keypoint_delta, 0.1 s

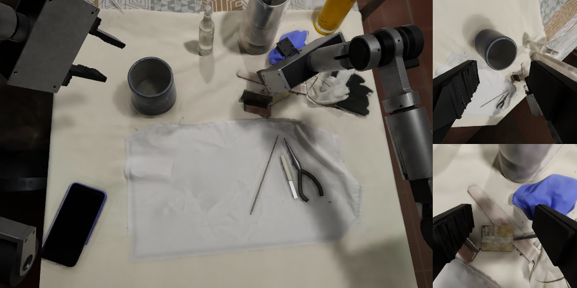R 180 704 392, -20 89 40, 84 -5 55, 66. L -154 551 315, 44 86 25, 50 -47 72, 56. Camera 770, 6 96 29, 100 -6 0

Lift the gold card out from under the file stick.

R500500500500500500500500500 L485478495523482498558476467
